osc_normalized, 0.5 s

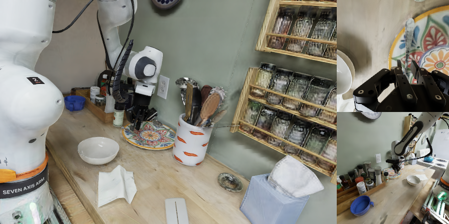R 446 139 62, -14 -1 -99, 99 4 -14, 26. Camera -84 -513 495, 69 62 -37, 71 -68 17

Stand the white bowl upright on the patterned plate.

[-0.353, 0.043, 0.107, -0.089, 0.051, 0.600, 0.18]
